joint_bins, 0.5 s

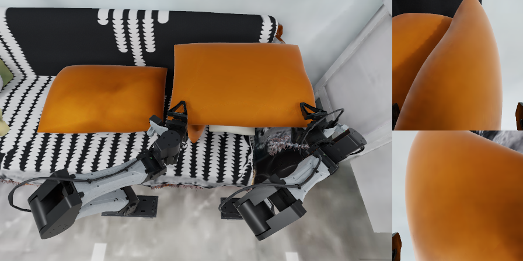R joints -56 66 41 -4 -66 62, 288 -382 246, 96 21 -20, -19 -7 -98, 98. L joints -52 65 27 30 -41 -96, 295 32 227, 98 -19 -11, 11 -1 99, 97. Camera -93 -15 849, 46 -1 -89, 2 -100 2

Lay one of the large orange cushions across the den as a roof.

93 157 156 111 115 109 255 136 79 107 99 118 125 255
